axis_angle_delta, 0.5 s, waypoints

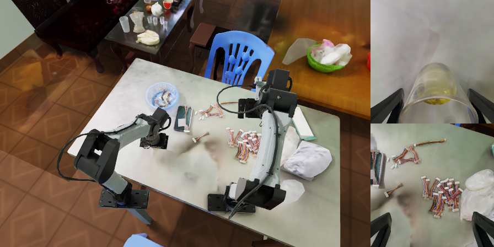R 273 -275 311, 49 -1 -87, -1 -100 1, 97. L 241 118 42, 12 0 -99, -6 -100 -1, 75. Camera -187 -35 956, 52 2 -85, 5 -100 1

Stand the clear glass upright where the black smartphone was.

right position: 0.0 0.0 0.0; rotation: 0.38 -0.28 0.88 0.1; gripper: 9.8
left position: 0.1 0.0 5.3; rotation: -0.28 -0.96 0.02 0.6; gripper: 7.6
